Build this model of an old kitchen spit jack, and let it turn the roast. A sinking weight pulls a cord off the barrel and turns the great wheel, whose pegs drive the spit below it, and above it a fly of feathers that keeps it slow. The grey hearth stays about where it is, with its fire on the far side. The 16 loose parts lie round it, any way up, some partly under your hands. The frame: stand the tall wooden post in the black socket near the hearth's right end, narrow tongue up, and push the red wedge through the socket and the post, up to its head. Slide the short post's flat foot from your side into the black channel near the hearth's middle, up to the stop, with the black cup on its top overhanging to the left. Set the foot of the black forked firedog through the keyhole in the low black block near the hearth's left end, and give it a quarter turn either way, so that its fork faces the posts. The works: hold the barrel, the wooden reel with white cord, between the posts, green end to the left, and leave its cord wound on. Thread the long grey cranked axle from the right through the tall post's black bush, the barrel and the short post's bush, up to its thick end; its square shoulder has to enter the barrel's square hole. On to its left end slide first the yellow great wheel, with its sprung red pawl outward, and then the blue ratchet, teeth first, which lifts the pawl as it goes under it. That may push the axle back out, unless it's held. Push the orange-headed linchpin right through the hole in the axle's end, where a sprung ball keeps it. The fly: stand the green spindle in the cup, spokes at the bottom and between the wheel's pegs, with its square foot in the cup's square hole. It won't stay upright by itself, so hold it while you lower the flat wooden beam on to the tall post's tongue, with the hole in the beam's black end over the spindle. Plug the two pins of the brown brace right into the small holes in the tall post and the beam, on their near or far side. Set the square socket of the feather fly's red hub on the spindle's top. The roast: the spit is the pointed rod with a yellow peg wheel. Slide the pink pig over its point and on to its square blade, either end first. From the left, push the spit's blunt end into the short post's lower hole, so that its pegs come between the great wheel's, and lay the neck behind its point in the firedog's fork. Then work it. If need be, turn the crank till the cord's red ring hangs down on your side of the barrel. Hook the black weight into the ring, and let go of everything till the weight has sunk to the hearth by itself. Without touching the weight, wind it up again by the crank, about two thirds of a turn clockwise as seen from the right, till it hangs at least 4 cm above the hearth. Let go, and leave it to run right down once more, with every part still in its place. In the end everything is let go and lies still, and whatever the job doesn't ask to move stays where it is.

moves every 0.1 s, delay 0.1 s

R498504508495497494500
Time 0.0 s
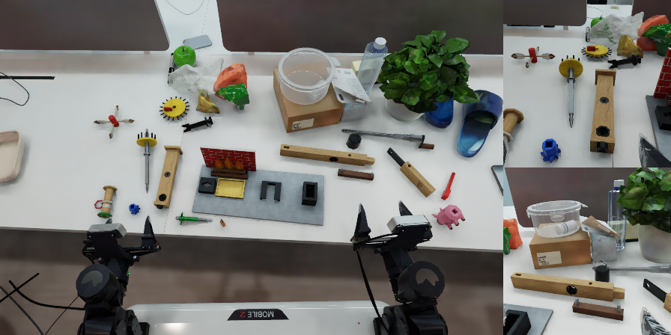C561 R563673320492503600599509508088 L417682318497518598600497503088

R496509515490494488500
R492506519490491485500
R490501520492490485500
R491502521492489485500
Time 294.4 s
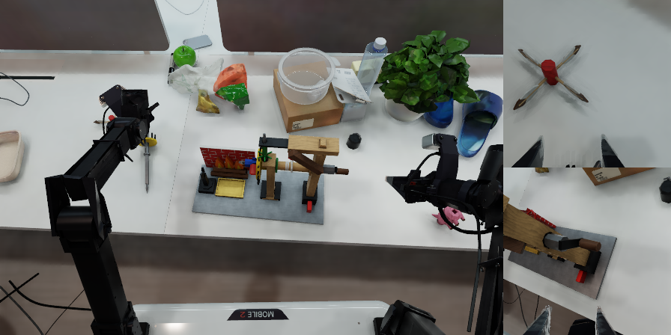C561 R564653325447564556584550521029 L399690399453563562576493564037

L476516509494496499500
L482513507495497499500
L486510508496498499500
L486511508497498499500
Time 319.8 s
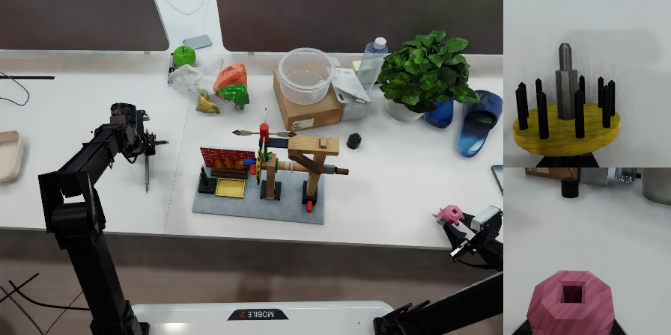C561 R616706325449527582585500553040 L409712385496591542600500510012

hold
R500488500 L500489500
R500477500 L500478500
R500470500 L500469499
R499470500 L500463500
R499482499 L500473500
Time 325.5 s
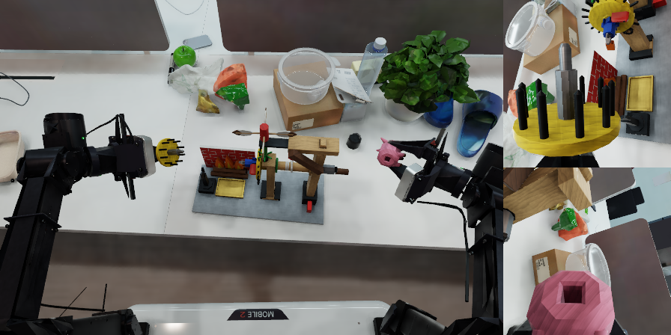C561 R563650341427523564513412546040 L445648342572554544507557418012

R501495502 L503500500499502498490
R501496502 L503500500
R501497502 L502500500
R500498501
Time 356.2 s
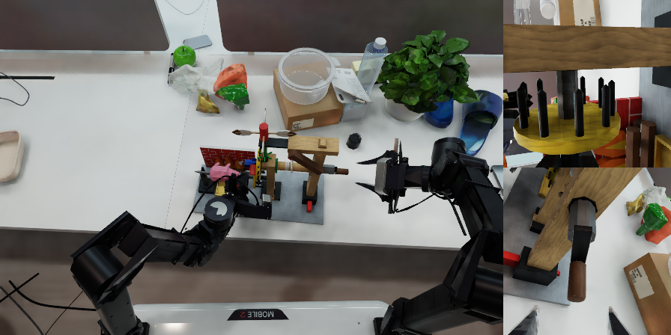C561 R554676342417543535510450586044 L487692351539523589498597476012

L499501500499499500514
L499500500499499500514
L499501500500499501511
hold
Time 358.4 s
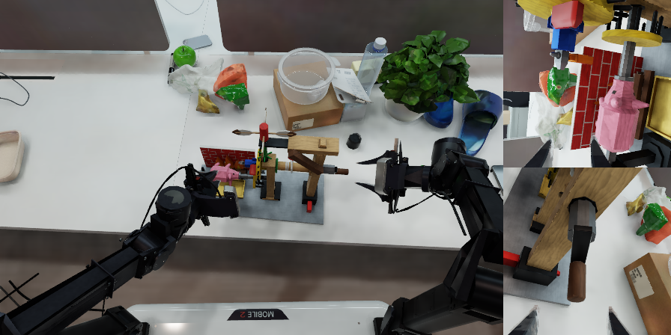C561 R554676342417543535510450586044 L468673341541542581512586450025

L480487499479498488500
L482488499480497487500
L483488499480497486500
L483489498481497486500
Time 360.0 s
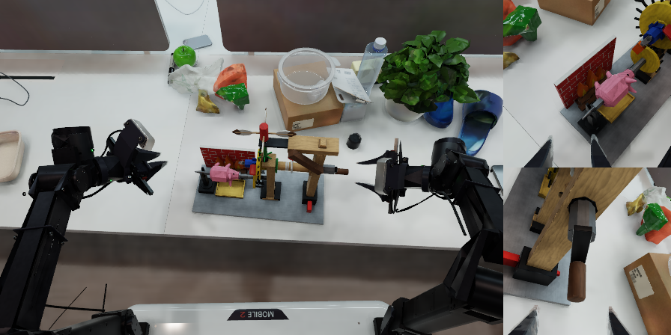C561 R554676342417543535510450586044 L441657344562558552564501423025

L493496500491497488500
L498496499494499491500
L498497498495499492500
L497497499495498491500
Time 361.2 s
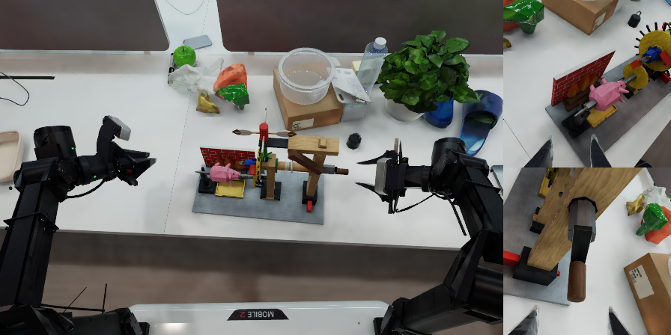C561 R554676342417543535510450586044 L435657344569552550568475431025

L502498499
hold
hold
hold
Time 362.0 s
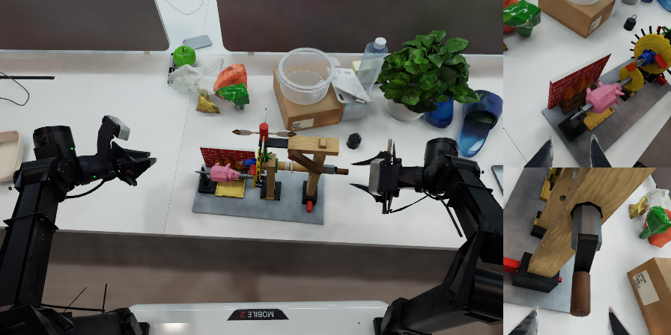C561 R550678342416542534510450586044 L436656344571551549567474431025

R493505506
R495505505
R495504505
R495504505
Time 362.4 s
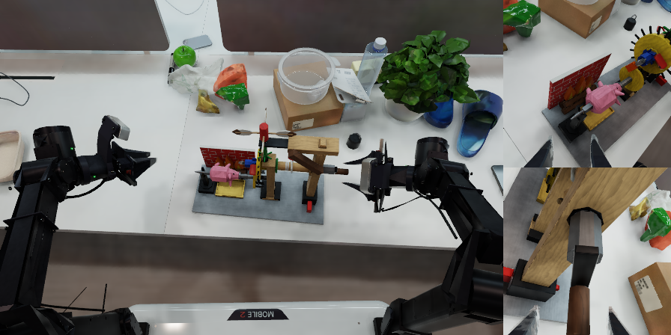C561 R547680344416542534510450586044 L436656344571551549567474431025

R495504505
R496504505
R497503505
R499503503501501499460
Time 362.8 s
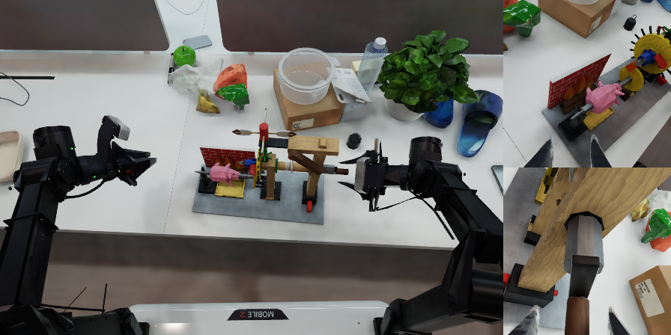C561 R545681345416542534510450586044 L436656344571551549567474431025

R501502502501501499460
R502502502500501499471
R502501502500501499485
R501500502500501499486
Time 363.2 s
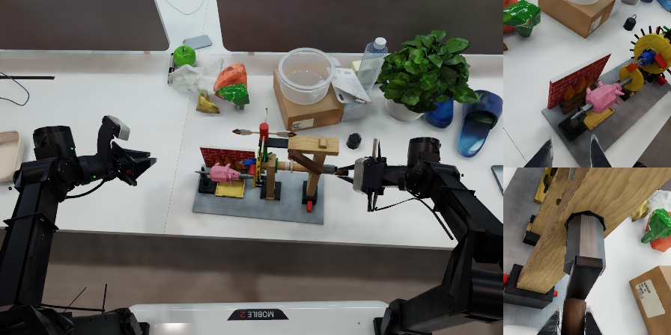C561 R544681345416542534510450586015 L436656344571551549567474431025

R502501502500501499486
R502501502
R501501501
hold
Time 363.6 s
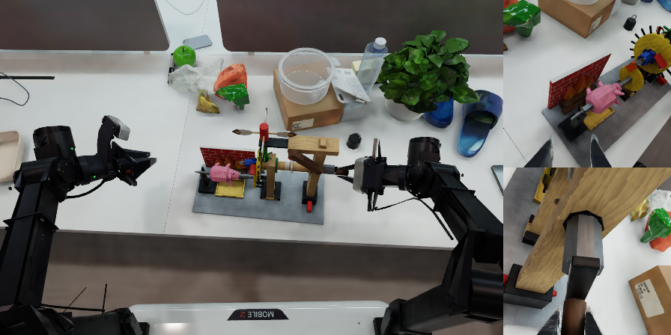C561 R544681345416542535511450586015 L436656344571551549567474431025

hold
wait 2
R500503496
R500504490
R499503486
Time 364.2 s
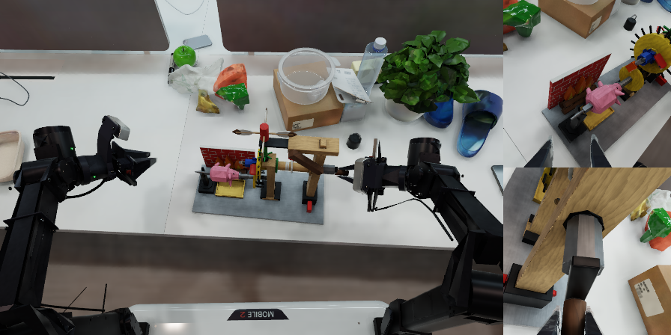C561 R544681344416542535511450586016 L436656344571551549567474431025

R499501486
R499498486
R498497486
R498494486
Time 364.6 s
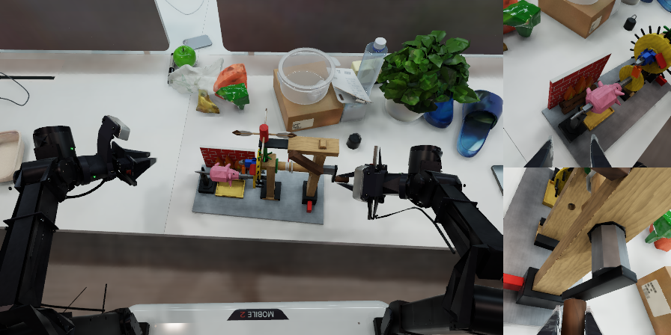C561 R544681340417543535511450586016 L436656344571551549567474431025

R498491488
R498489490
R499487491
R499486494
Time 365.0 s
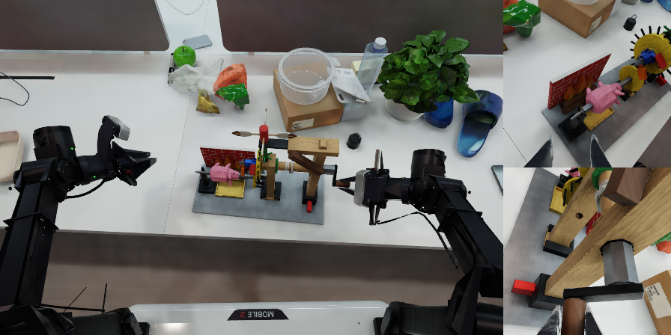C561 R543678336417544535511451586016 L436656344571551549567474431025

R499484496
R500484500
R500483502
R500489501
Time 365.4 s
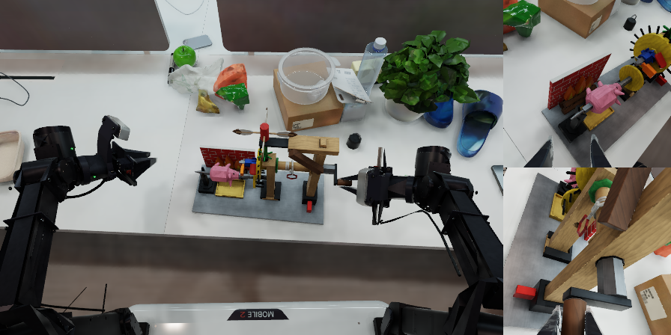C561 R543673335417544535510451586016 L436656344571551549567474431025

R500494500
R500497500
R500497500
R500497500
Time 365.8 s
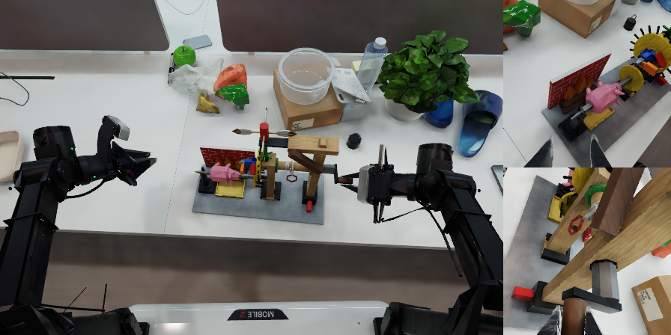C561 R543672335417544535510451586015 L436656344571551549567474431025

R500497500
R499498500
R499498500
hold
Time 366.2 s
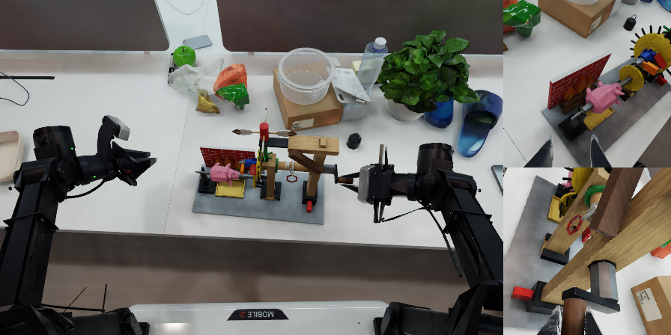C561 R543671335417544535510450586015 L436656344571551549567474431025

hold
hold
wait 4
R499499500500500500527
R499499500500500500528
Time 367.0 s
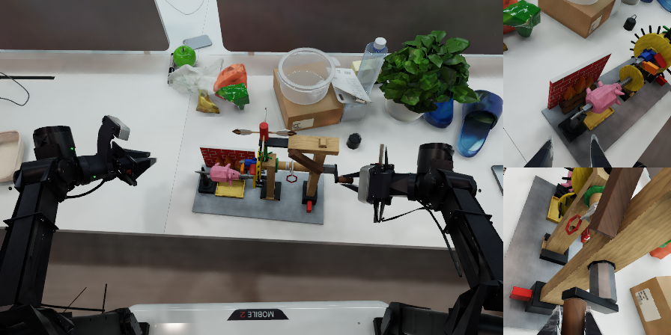C561 R543671335417543535510450586018 L436656344571551549567474431025

R500500500500500500521
hold
hold
hold
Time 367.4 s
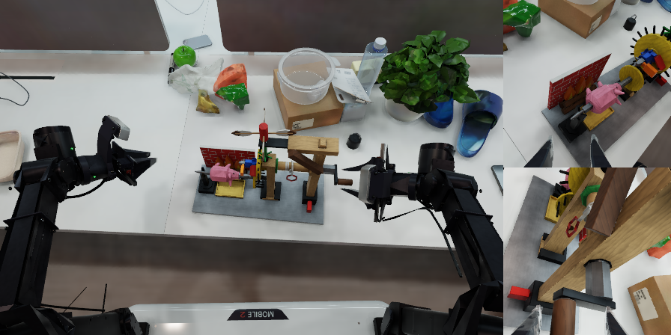C561 R544671335417543536511449586041 L436656344571551549567474431025

hold
R509498496
R516495493
R518495492
R510497494
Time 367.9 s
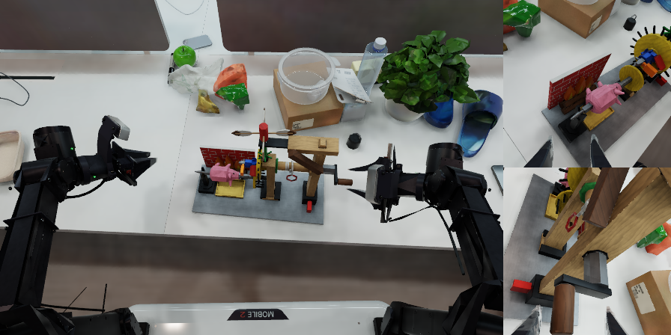C561 R548669334417543536511450586041 L436656344571551549567474431025

R508498495
R508498495
R509498495
R507498496
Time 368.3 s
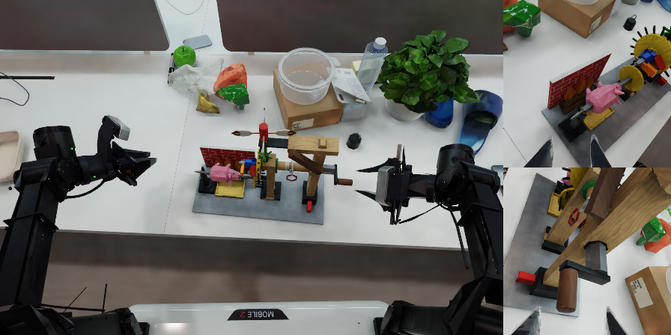C561 R551668333417543536511449585041 L436656344571551549567474431025

R506498496
R506498496
R507498496
R505499497
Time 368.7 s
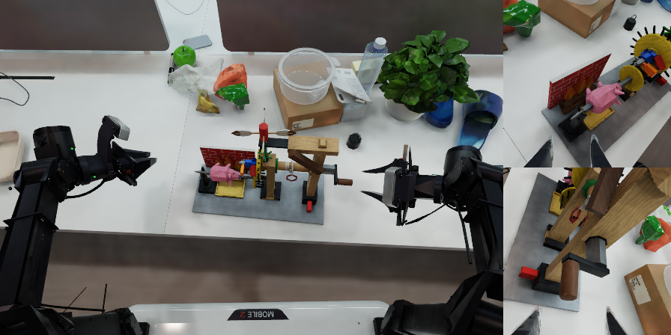C561 R554667332417543536510449585041 L436656344571551549567474431025

R502500498
hold
hold
hold
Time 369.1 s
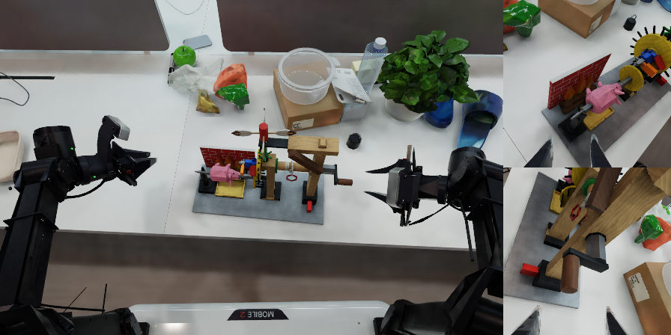C561 R555667331417543536510449585041 L436656344571551549567474431025

R504509510496503503500
R509518522494506505500
R513523529493508506500
R508514519496505504500
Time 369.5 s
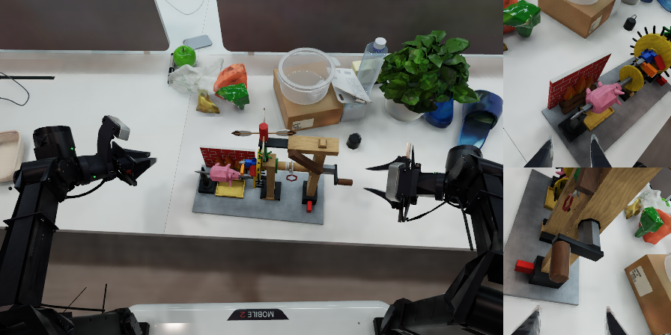C561 R557671336417542537516454587041 L436656344571551549567474431025

R508514519496505504507
R510517524495506506507
R513522530494508506500
R508513519496505504500
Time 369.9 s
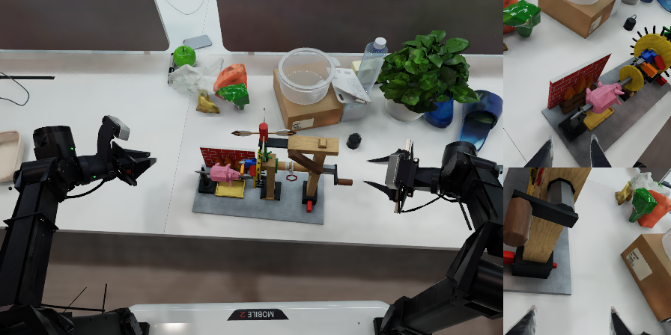C561 R560678344417539540525461589047 L436656344571551549567474431025

R508512520496505505506
R510516525495506506506
R513522530494507507500
R508512519497505505500
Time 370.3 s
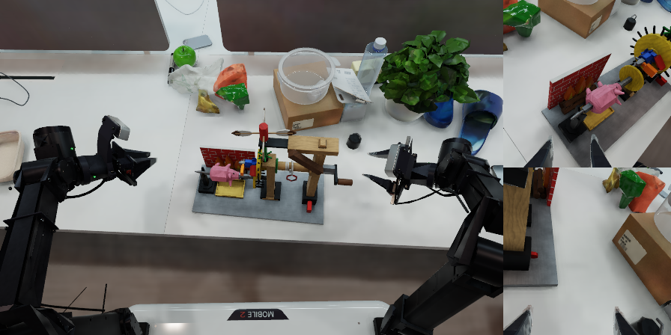C561 R563684352418537543532468589052 L436656344571551549567474431025

R508512519497504505507
R510515525495505507507
R512523530493506507500
R508513519496504505500
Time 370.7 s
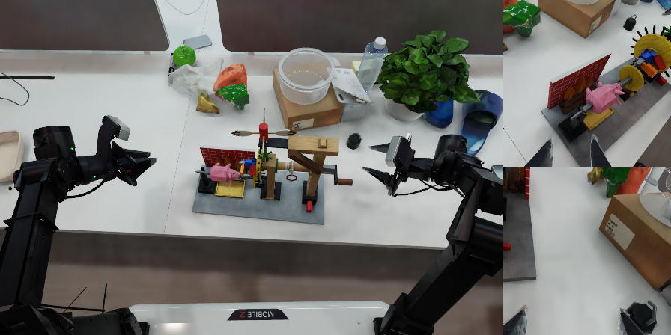C561 R567692362418534546540477589059 L436656344571551549567474431025

R509511519497504505500
R510515524496505507500
R511520527494505507500
R508513519496504505500
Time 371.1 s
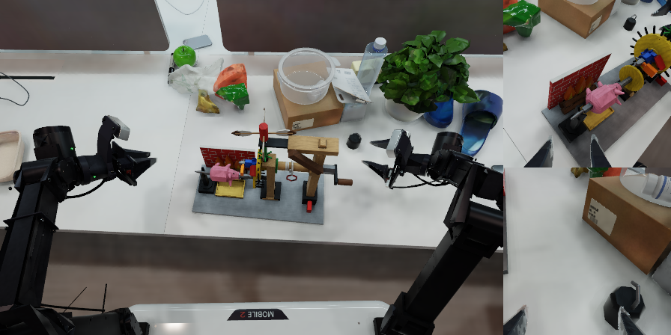C561 R570698370418530549547486587059 L436656344571551549567474431025

R507508516497503504500
R507508516498502504500
R506510515497502504500
R505508511498502504500
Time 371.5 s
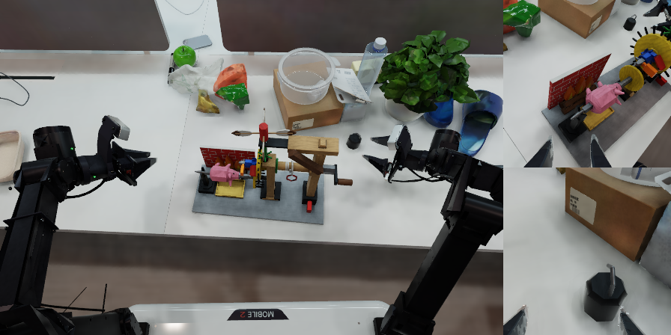C561 R573703376418528550550493586059 L436656344571551549567474431025

R504505509499502503500
R504503508
R504503508499501501500
R503504507499501502500
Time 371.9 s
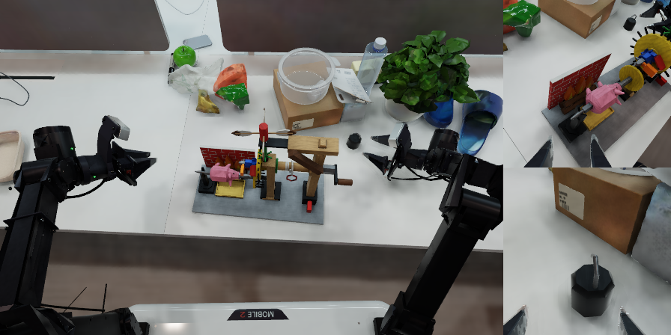C561 R575705380418527551552497585059 L436656344571551549567474431025

R503505506498501502500
R503504507
R502501505
hold
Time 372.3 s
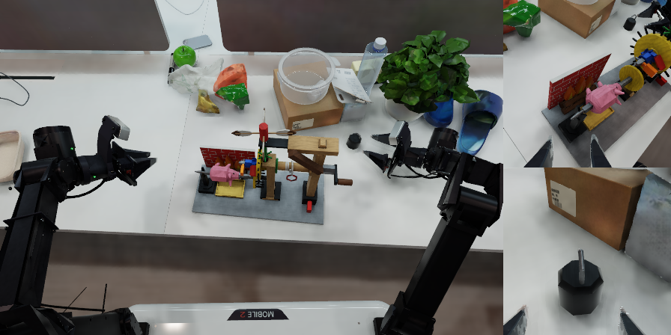C561 R576707382418526551553499585059 L436656344571551549567474431025

hold
hold
R492503505500501501500
R485506509
R482506511
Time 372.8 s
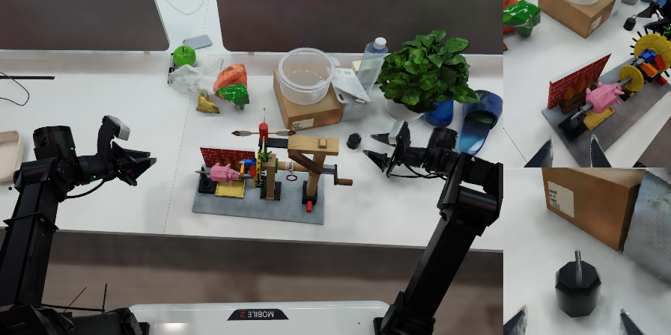C561 R574708383418525551553500585059 L436656344571551549567474431025

R486506511
R492505509
R496505506
R496504505
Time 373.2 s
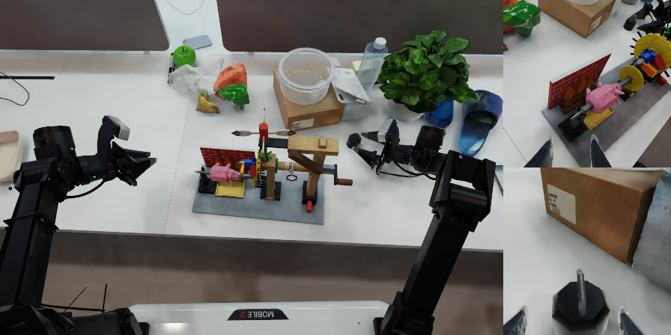C561 R569709386417524551553500585059 L436656344571551549567474431025

R496504505
R494504506
R494504506
R495504506
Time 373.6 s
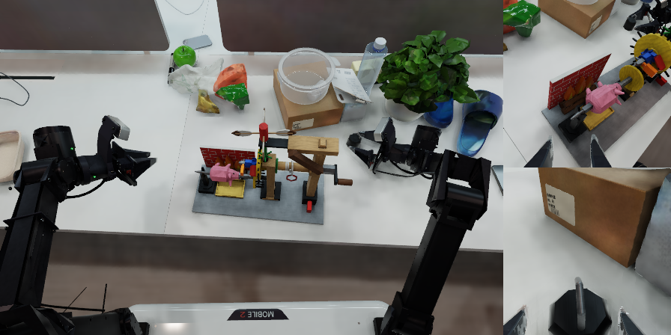C561 R567710387417524551553501585059 L436656344571551549567474431025

R496504505
R499503504500502498460
R501502503500502498460
R501501502500501499460
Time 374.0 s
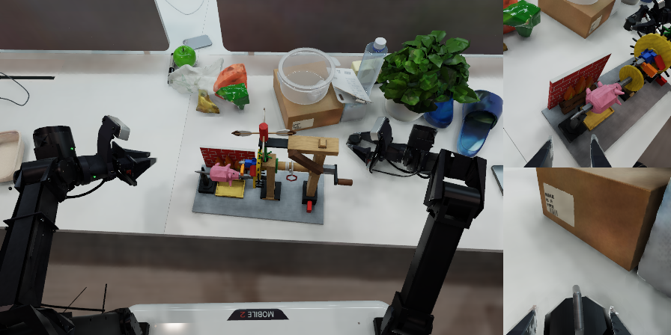C561 R565710388418525551553501585043 L436656344571551549567474431025

R501501501500501499461
R500501501500501499461
R500501501500501499461
hold
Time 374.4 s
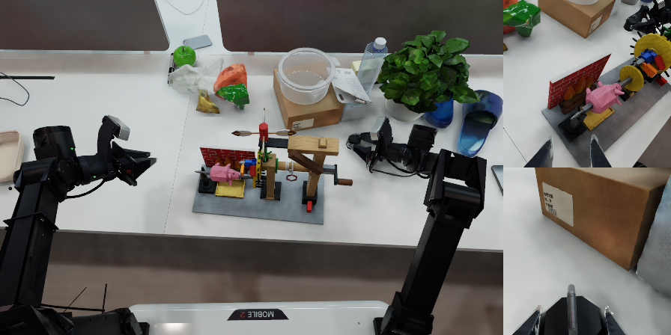C561 R565710388418525551553500585040 L436656344571551549567474431025

hold
hold
hold
hold
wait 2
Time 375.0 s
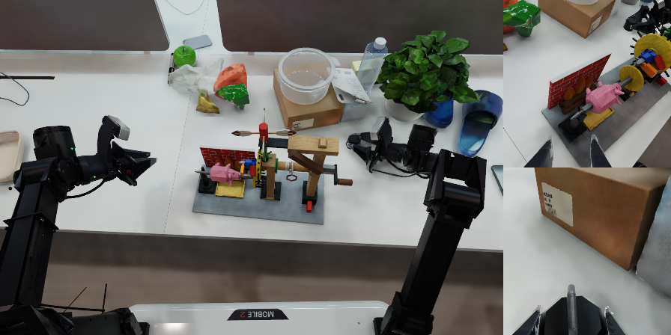C561 R565710388418525552553500585040 L436656344571551549567474431025

hold
R501490500
R501478500
R501468500
R500459499503497503490
R498464499505496504490
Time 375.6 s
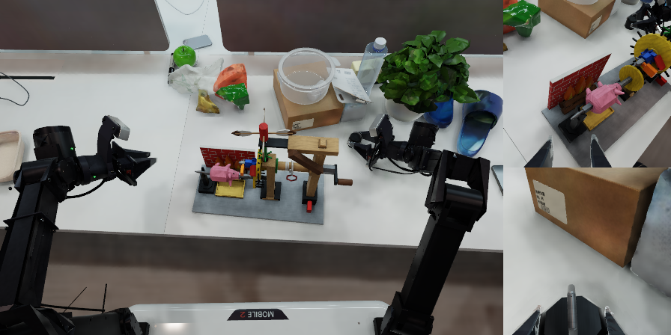C561 R566708388421531553557503582040 L436656344571551549567474431025

R497474498506496504490
R497482498505495504490
R497483498505495504490
R498482499505495504490
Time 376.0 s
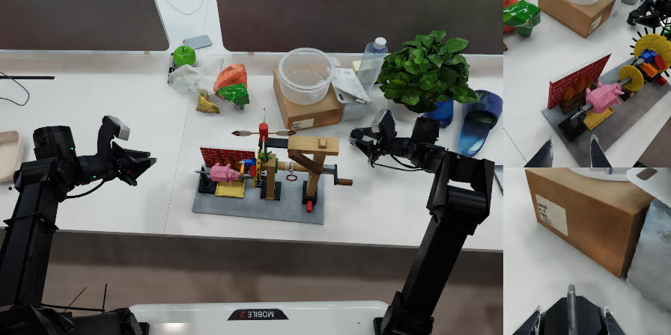C561 R566704388421531554557503582040 L436656344571551549567474431025

R497483499505496504490
R497484498505496504490
R497488498504496503490
R498493498502497502490
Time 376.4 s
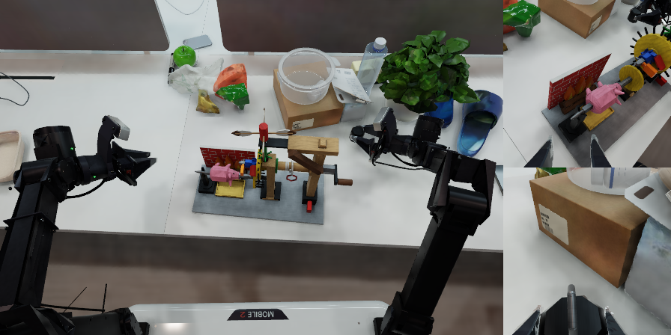C561 R566701389420527553555501583040 L436656344571551549567474431025

R499498499
hold
hold
R505486483497501498490
R509471466493503497490
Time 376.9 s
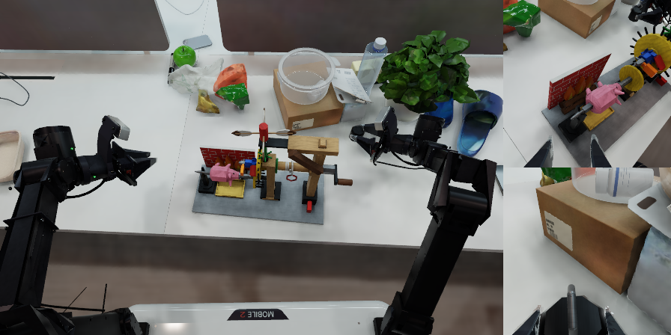C561 R565699387418526551554502584040 L436656344571551549567474431025

R510463456490505495490
R510467456488506493490
R505476453484508491490
R499478451482509491490
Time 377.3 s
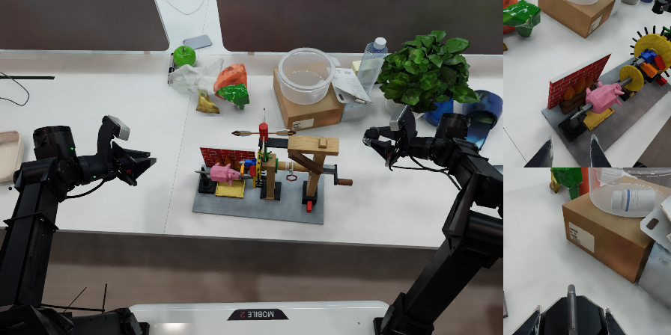C561 R569683372423536553559506581040 L436656344571551549567474431025

R496479452482511490490
R495482454483513490490
R493488460485514490490
R492492464486514491490
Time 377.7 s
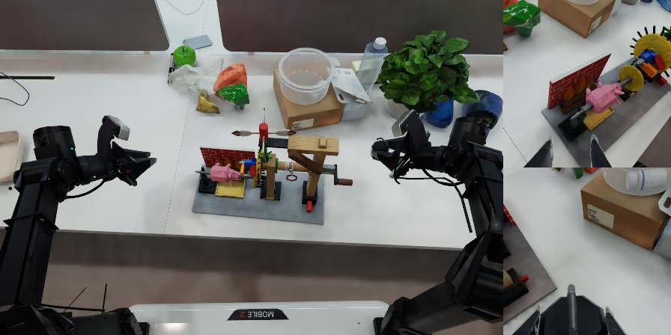C561 R567672355436554555569510571040 L436656344571551549567474431025

R494497474489512493490
R493498474491513492490
R491497472491516491490
R493498478493514493490
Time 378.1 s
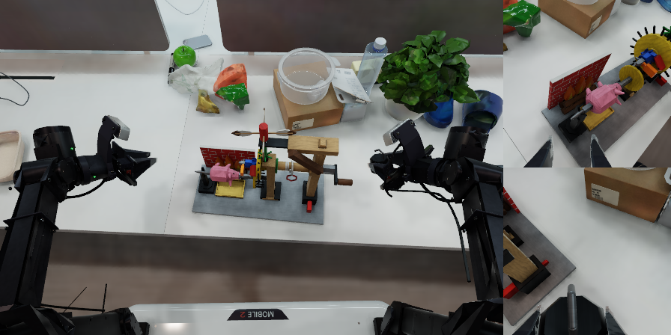C561 R562667343450565557579509560040 L436656344571551549567474431025

R492499480495516493490
R490502477496519490490
R494500483498515492490
R494501486501517493490
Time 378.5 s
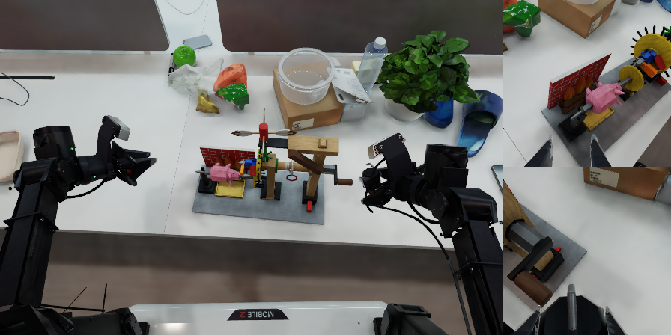C561 R556665334462571560587505549040 L436656344571551549567474431025

R490503484503521492490
R493501489503517494490
R495500495507519495490
R490503493509523493490
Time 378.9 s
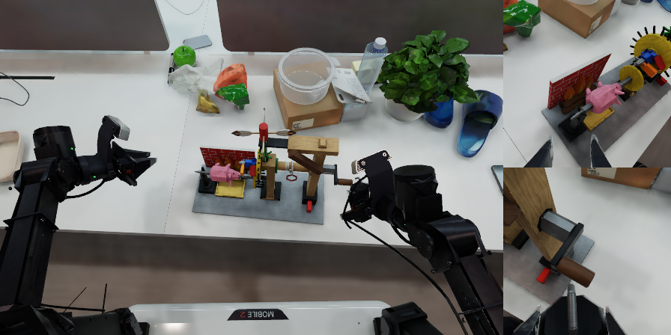C561 R549665325477571566594498535040 L436656344571551549567474431025

R481504491513524495490
R482504495517525497490
R484505500520526499490
R482505503522525500490
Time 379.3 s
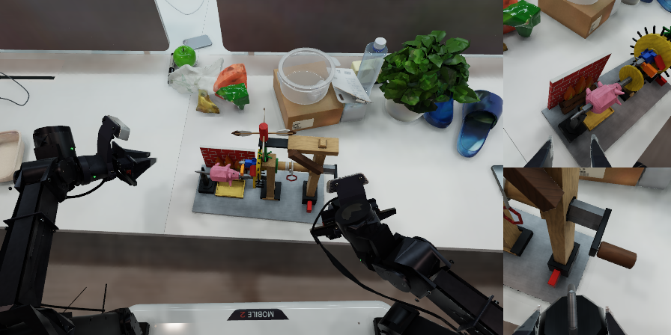C561 R538669319492564576598491518040 L436656344571551549567474431025

R481507508523523502490
R481508510524521503490
R489502510521517502490
R490502512520515502490
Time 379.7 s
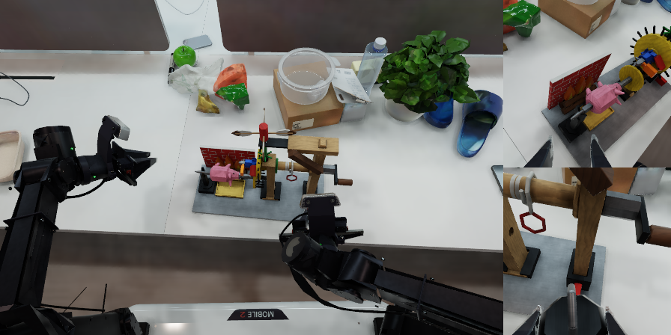C561 R526677318504551586600493500040 L436656344571551549567474431025

R489505516520514501490
R485511516520513501490
R487510518519512501490
R490508519518511501490
